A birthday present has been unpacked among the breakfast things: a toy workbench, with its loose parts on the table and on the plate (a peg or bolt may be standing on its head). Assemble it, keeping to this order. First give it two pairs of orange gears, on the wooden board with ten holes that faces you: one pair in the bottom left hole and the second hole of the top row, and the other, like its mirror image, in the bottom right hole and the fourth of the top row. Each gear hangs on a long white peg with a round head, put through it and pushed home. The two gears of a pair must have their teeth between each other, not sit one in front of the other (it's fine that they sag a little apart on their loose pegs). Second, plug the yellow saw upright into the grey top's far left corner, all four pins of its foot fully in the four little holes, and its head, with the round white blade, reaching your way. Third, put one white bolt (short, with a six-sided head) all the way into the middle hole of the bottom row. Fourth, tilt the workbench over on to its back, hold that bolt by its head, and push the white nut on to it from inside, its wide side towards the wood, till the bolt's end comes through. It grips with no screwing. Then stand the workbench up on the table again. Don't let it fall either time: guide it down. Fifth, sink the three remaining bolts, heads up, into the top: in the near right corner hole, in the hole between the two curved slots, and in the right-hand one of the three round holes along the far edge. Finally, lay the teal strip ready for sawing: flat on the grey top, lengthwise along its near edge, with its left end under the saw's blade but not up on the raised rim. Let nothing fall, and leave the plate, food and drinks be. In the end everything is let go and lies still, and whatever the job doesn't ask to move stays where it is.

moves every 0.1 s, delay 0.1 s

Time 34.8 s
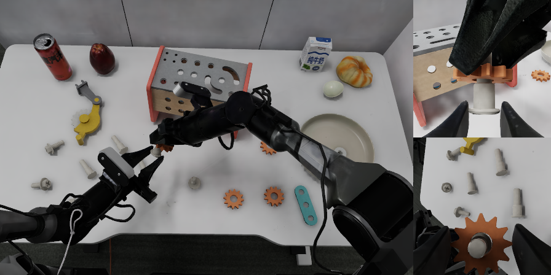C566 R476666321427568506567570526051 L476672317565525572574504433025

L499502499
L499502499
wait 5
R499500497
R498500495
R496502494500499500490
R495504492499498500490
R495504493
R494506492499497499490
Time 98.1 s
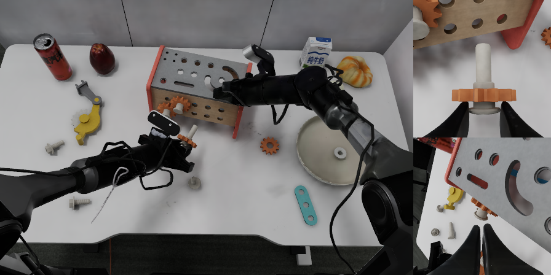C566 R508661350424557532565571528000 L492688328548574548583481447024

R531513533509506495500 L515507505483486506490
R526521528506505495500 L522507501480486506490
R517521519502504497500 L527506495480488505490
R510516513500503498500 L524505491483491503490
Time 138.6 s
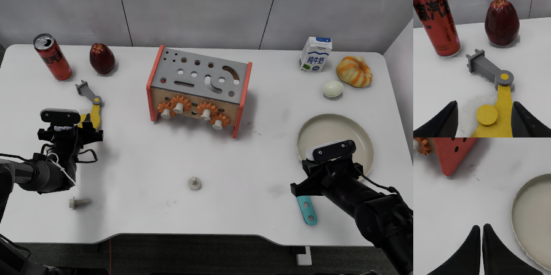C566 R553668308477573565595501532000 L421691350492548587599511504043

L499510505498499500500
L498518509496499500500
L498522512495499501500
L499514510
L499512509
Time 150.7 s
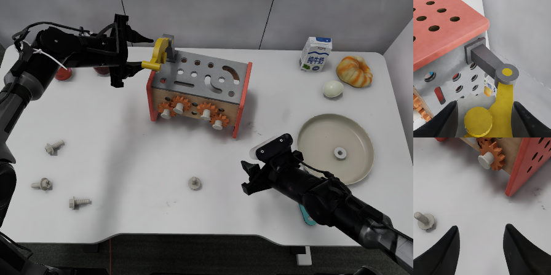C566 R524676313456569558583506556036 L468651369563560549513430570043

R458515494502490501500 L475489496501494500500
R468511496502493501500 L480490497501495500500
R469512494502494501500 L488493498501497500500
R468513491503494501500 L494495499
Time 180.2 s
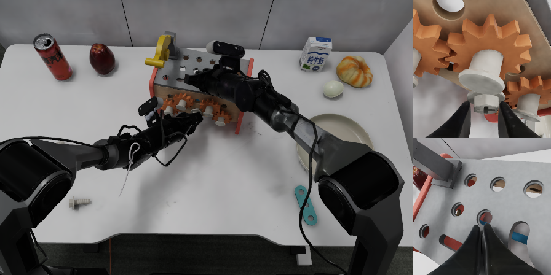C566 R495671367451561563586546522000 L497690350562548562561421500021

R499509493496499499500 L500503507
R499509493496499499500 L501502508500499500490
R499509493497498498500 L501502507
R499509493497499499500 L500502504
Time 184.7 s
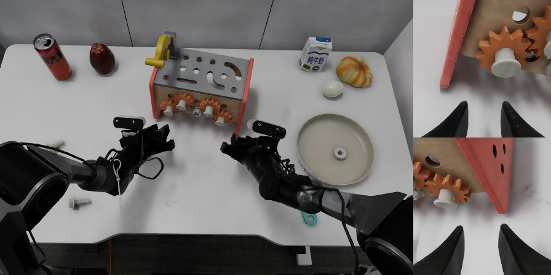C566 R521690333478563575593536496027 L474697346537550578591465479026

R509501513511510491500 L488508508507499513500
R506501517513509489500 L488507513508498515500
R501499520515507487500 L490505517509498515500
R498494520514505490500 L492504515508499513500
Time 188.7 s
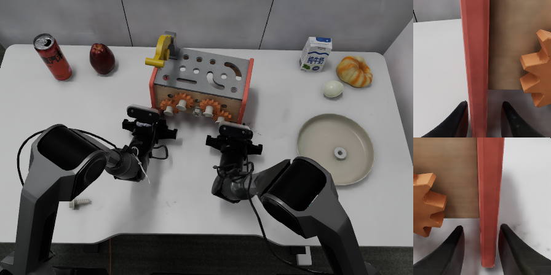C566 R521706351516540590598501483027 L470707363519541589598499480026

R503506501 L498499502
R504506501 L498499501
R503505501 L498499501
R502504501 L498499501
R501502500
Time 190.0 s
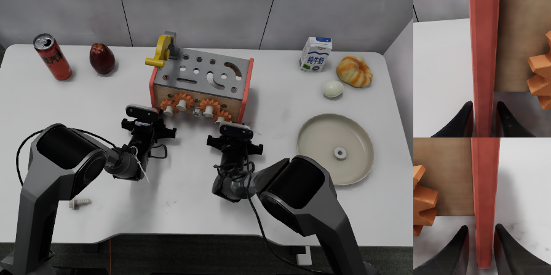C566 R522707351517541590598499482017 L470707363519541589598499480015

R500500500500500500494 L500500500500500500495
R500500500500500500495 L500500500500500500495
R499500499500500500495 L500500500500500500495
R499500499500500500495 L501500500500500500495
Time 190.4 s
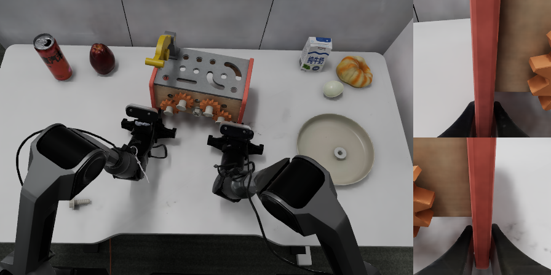C566 R523707351517541590598499482010 L469707363519541589598499480010

R499500500500500500495 L501500500500500500495
R499500500500500500495 L500500500500500500507
R499500500500500500495
R500494499500500500507 L500494499
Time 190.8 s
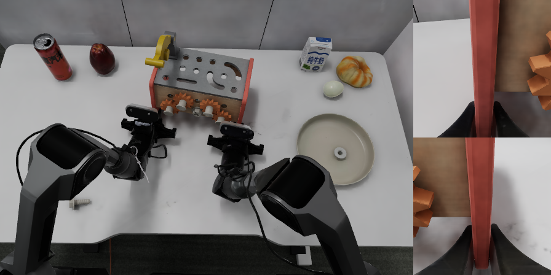C566 R523707351517541590598500481010 L469707363519541589598499480010

R500488499 L501488498
R500481493501499500500 L500481491501498500500
R501474487 L500474484
R502468480503498499500 L501468475504497499500
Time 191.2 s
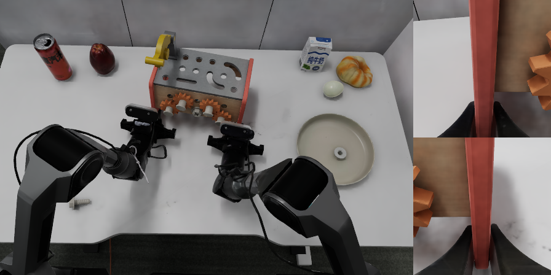C566 R522706348516543589598500483010 L469706360517544588598499481010

R503462477506497499500 L501462471506496499500
R504459475508497499500 L502458469508496499500
R504457475509497500500 L502455469510496499500
R503461482510499500500 L502458479512497499500
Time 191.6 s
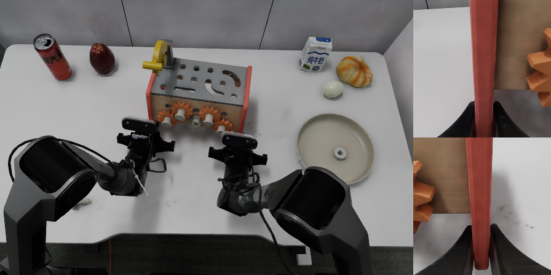C566 R522701338511545588599499488010 L468701348514548587599498485010

R503462482510499500500 L501459478512496499500
R503462479510498500500 L501460474512496499500
R503464481510498500500 L501463476511496499500
R502464479510498500500 L501464473510496499500
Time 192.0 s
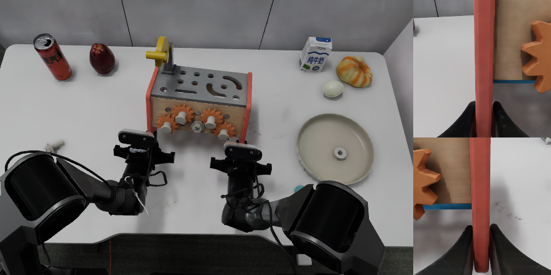C566 R523695330509543590600500490010 L468694338511544589599499488010

R502464477510497499500 L500464471509495499500
R501467481509497499500 L500468475509496499500
R501468482508497500500 L499470477508496499500
R500469484508497500500 L498471479507496499500
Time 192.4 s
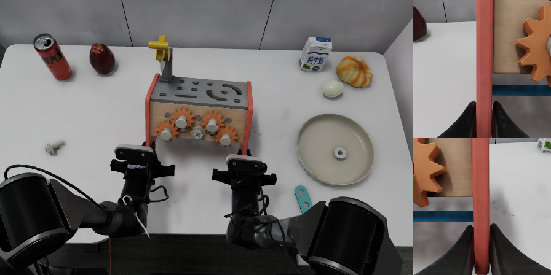C566 R523689323506540591600500493010 L468689328508541591600499492010

R500469486508497500500 L497471481507496499500
R499474491508498500500 L497476488506497499500
R499473494508498500500 L497475490506496500500
R499469495509498500500 L497472490506496500500
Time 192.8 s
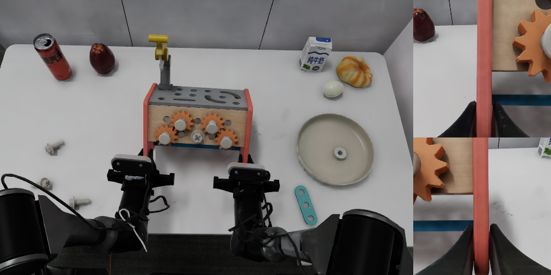C566 R523685318504538592600500496010 L468684323505540591600499495010

R499468502509498500500 L497472497508496500500
R500470509510499500500 L498474506509497499500
R501476510509499500500 L499479509508498499500
R500479508508499500500 L499482508507499499500
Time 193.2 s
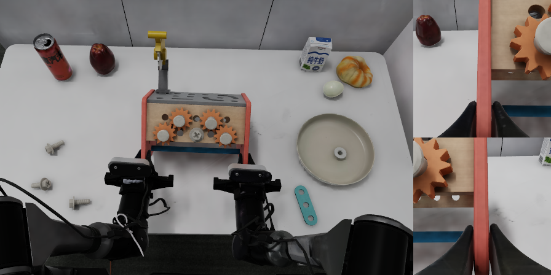C566 R522681318502536593600500498010 L467680321503538592600499497010

R499481506507500500500 L499484506506499500500
R500482505507500500500 L500485505506499500500
R500482505507500500500 L500485505506499500500
R500482504507500500500 L500485505506499499500
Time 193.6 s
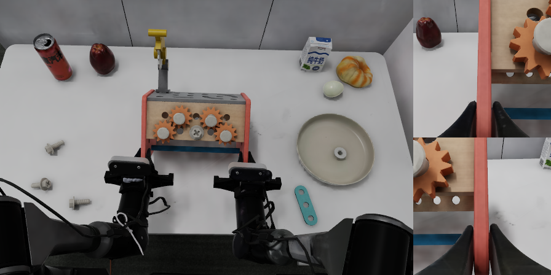C566 R522680319502534594600500498010 L467679322503537593600499497010

R499485504506500500500 L500488504505499499500
R499490502504500500500 L499493502
R499496501 L499498500
R500498500
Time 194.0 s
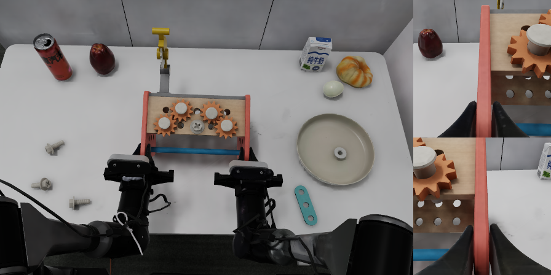C566 R522677320502530595600500498010 L468676323503533594600499497010

hold
hold
hold
hold
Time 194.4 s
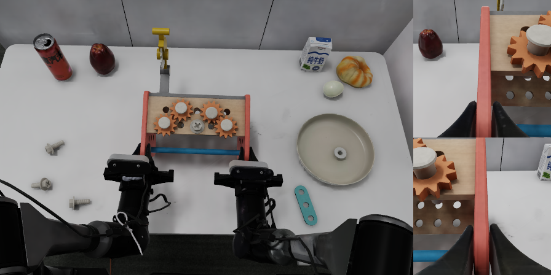C566 R522677320502530596600499498010 L468676323503533594600499497010

hold
hold
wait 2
R500499503500500500490 L499500503497500500490
R500498507500501500490 L499499507494501500490
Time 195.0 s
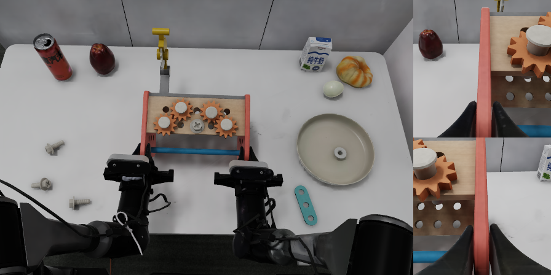C566 R522677320502529596600499498010 L468676323503533594600499497010

R500496513 L500498512490501500491
R500495517 L500498516487501500491
R500495521501500500491 L501498519484501500491
R500494523 L501498521483501500491
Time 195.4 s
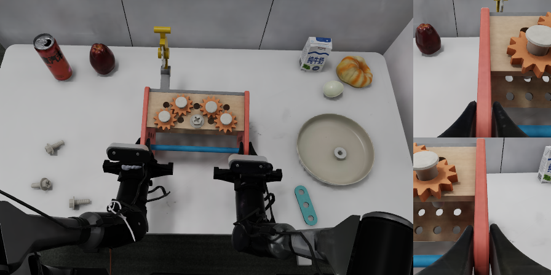C566 R522676324502530596600500498010 L467675327503543590600499497010

R500495526502500500491 L502499524481501500491
R500496528503500500491 L501500525480501500491
R499497528497500500491 L501500526485501500491
R499499526491500500491 L501501525491501500491
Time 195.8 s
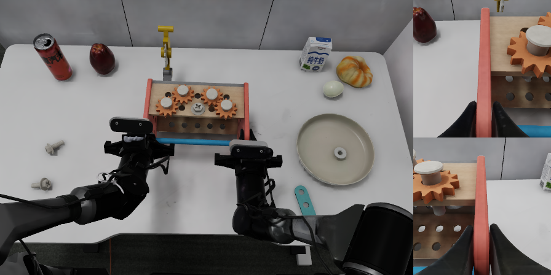C566 R523674332502529596600499498010 L468674335502560580600500497010

R499500520490500500491 L502501519496501499491
R500501517489500500491 L504501517
R502503514489501501491 L505502516
R502503513489501501491 L505502515
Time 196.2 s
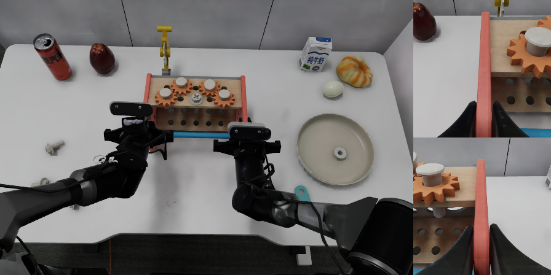C566 R522674338501538592600499499010 L467674340501562578600499499010

R502504511490501501491 L505502514
R502504508492501501491 L505502511500503500491
R502504508492501502491 L506502511500503500490
R502505508491501502491 L506502511500503500490
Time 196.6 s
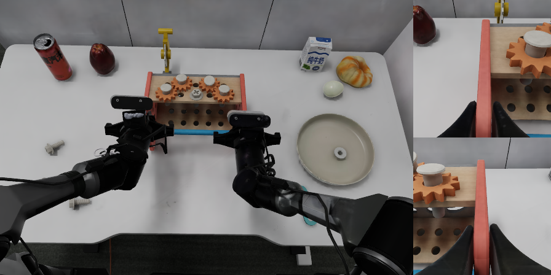C566 R522674341501545589600499499010 L467674343501562578600499499010

R502505509489501501491 L506502512500503499491
R502504506489501501491 L505502509500503499490
R502505503489501502491 L506502506500503499491
R502505501492501502491 L506501503500503500490
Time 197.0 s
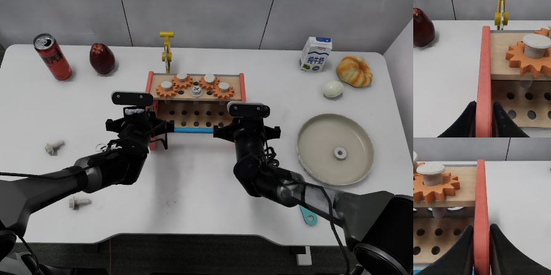C566 R522674343502553585600498499010 L467675346501562578600499499011

R501504501494501502491 L506501503500503500490
R501505501496501503491 L505501503500503500490
R501505500497500503491 L505501502499503500490
R501506500497500503491 L505501502499503500490
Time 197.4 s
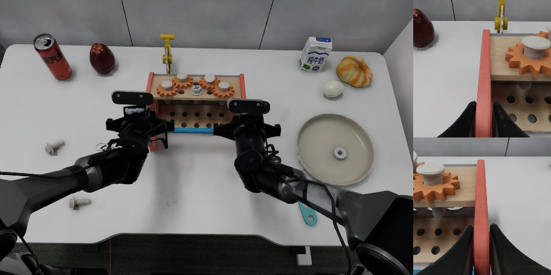C566 R522674343502555584600498499010 L467675346501562579600499499011

R501506500497501503491 L505501501499503500490
R500505499497500502491 L504502500
R500504499 L503502500
R499503499 L503502499
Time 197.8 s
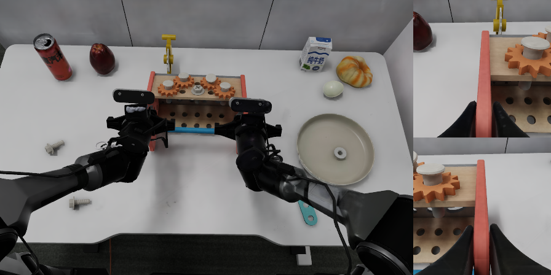C566 R523675343502556583600500498010 L468674347502562579600500497010

R499502499 L502502499
R499502499 L502503499
R499502499 L502502499
R499502499 L502502499
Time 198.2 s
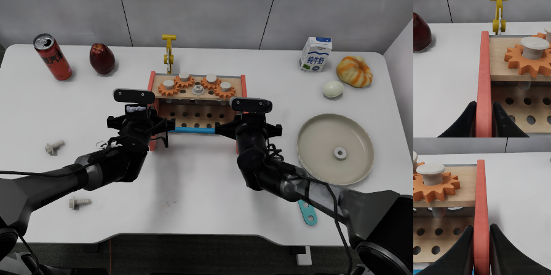C566 R523675343502557582600500498010 L468674347503562579600500497010

R499502499 L502502499
R499502499 L501502499
R499502499 L501502499
R499502499
R499502499
R499501499
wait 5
R499501500500500500515 L500501499500500500515
R499501500500500500515 L500501500500500500515
R499500500500500500512 L499501500500500500511
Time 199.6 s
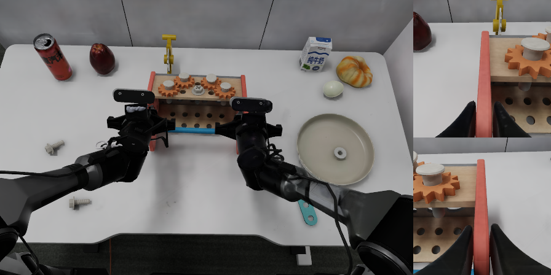C566 R523675343501557582600500498023 L468675347502562578600498499023

L499498500
L499497500
L499497500
L499497500
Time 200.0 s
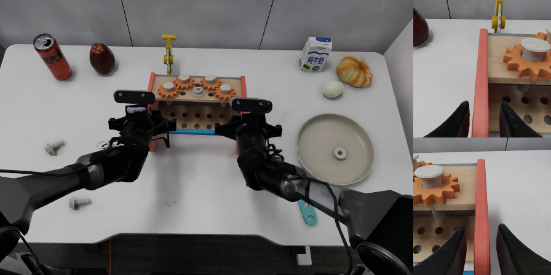C566 R523675343501557582600500498024 L469676346503563578600497498024

L499497500
R501492489502500500500 L498491491502500501500
R501485478 L498484482504500501500
R502476479504498502500 L497478476505501500500
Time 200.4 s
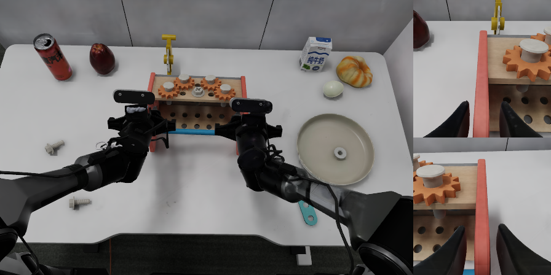C566 R522673340500557582600500499024 L468673345504561579600498497024

R502472486506497505500 L497476474505501498500
R504474507506495506500 L497484482503500498500
R504478525506492507500 L498493490
R503480536506490508500 L498500496
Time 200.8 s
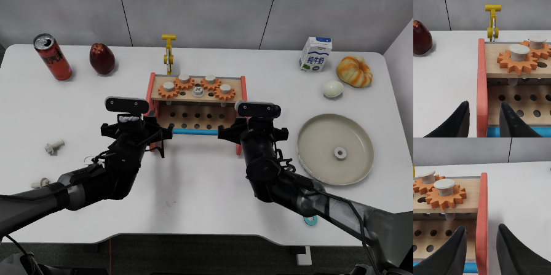C566 R524665340494551586600506503024 L468666339507557582600496495024

R500484529505492506500 L498501497
R508489527502492504500 L498501498
R518496528499491502500 L498501498
R526501532497490502500 L498501498
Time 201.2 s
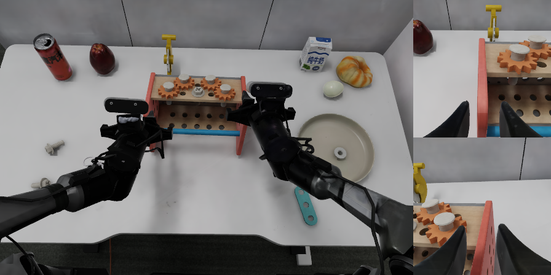C566 R527661350484548586599512512024 L468666339506557582600496496024

R517502523497492501500 L499501498
R520509515494494499526
R527516511491495497526
R535521511489495496514
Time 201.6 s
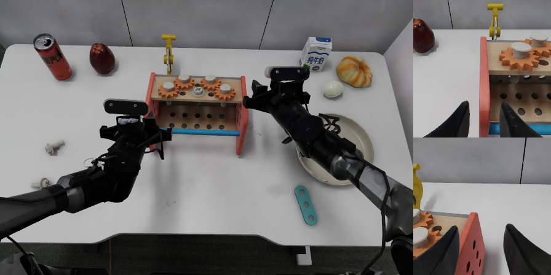C566 R535663356476552582597514519049 L468667338506558582600496496024

R527517508491497497500
R527518503489498497500
R530520499487499496500
R537525497485500495500
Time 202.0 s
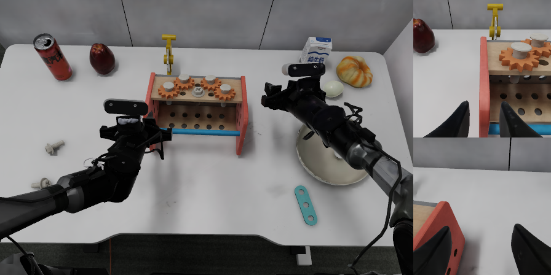C566 R544668357475561575597514521050 L468667338506558582600496496024

R531521497487500495500
R530521495488501495500
R531521492487501495500
R536525490485502495500
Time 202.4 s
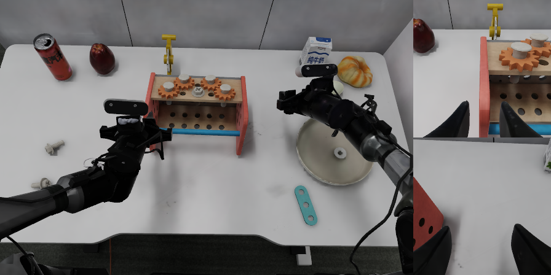C566 R554675354479573565598512518050 L468667338506558582600496496024

R527519492489501496500
R527518490489502496500
R530519487487502496500
R535522485485503495500
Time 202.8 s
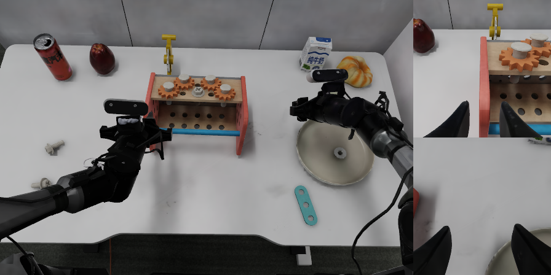C566 R564681350483582555598510515050 L468667338506558582600496496024

R537523481484504494500
R537523479483504494500
R535520480484504494500
R535519479484504494500
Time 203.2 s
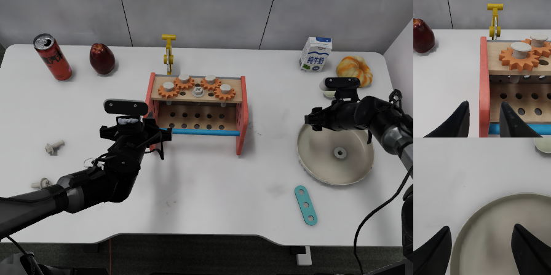C566 R575688344489591540599507510050 L468667338506558582600496496024

R532516479485504494500
R529514480487504495500
R523512483489504496500
R519509486491503496500
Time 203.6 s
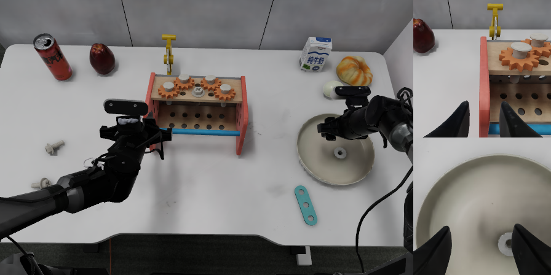C566 R583692337495596526600503506050 L468667338506558582600496496024

R516508489492502497500
R514506491493502497500
R512505492494502498500
R510505493495502498500
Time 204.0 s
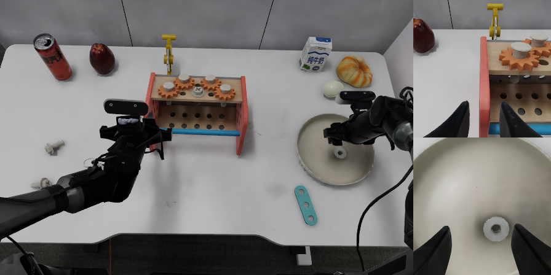C566 R587694334499598519600501504050 L468667338506558582600496496024

R510504493496502498500
R510504493496502498500
R510505493496502498500
R507504495496502499500
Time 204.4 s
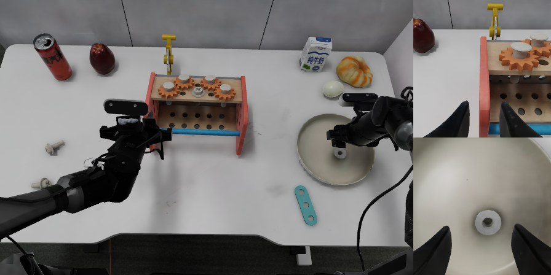C566 R589694332501599516600499503050 L468667338506558582600496496024

R505504497497501499500
R503503498
R503502499
R503502499
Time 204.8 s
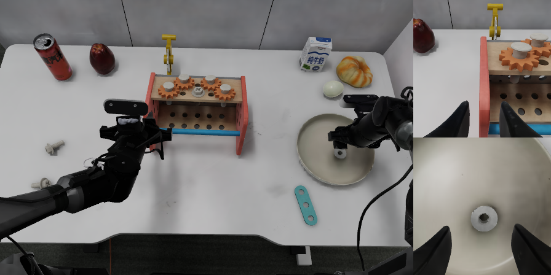C566 R590695332501599515600498503050 L468667338506558582600496496024

R502502499
R502501500
hold
hold
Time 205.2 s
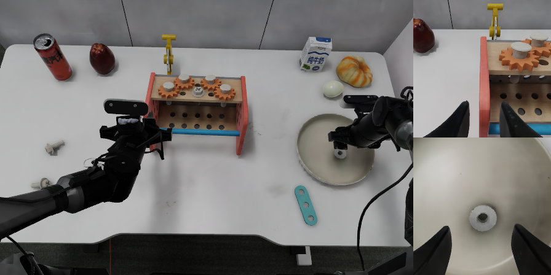C566 R590695331502599514600498502050 L468667338506558582600496496024

hold
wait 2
R501511499497500501500
R501520499494500501500
R501525498493500501500
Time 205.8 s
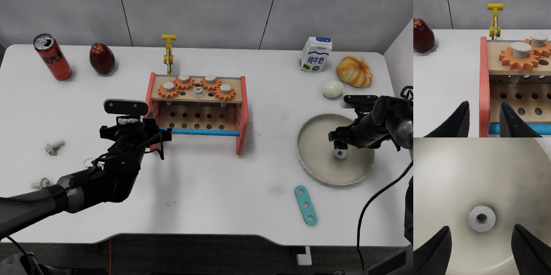C566 R591698331501599511600499502050 L468667338506558582600496496024

R500517499495500501500
R500513499497500501500
R500511500497500501500
R500511500497500500500
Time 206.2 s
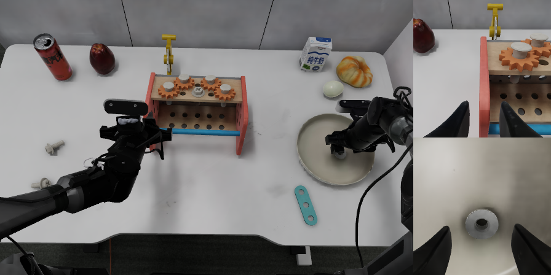C566 R591704331500600505600500502050 L468667338506558582600496496024

R500511500497500500500
R500507500
R499507500
R499507500498500501500
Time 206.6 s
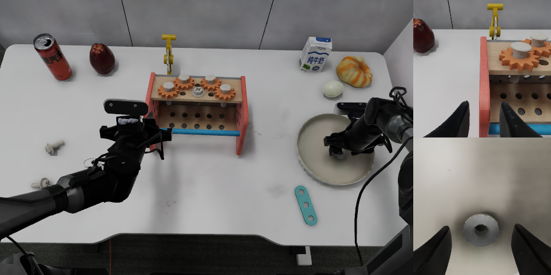C566 R591707330500600502600500502050 L468667338506558582600496496024

R499508501
R499508501
R499504500
R499502501
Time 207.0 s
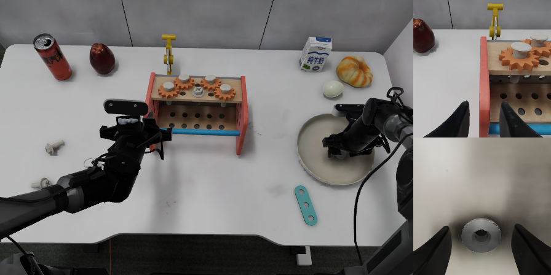C566 R591709330499600500600501501050 L468667338506558582600496496024

hold
hold
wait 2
R499500501500500500460
R499501500500500500460
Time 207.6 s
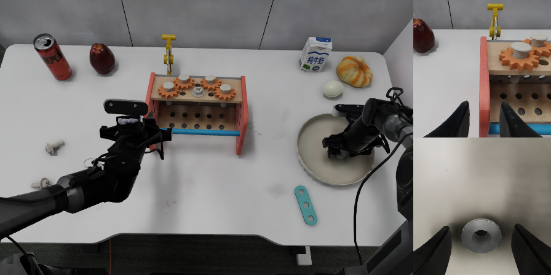C566 R591709330499600500600501501036 L468667338506558582600496496024

R499500500500500500464
R499500500500500500470
R499500500500500500470
R499500501500500500470
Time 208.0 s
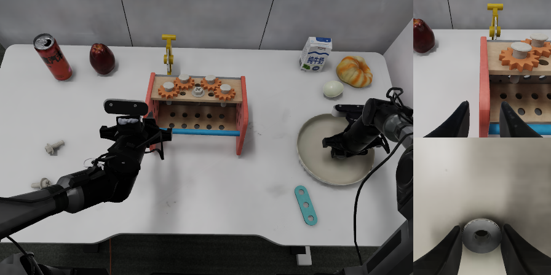C566 R591709330499600500600501501031 L468667338506558582600496496024

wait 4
R498485501503499500490 L504493494504502502524
R496470501507499500490 L507487488507505504524
R496468501508498499490 L507486488507505504513
R482471500506495502490 L511487488507507504500
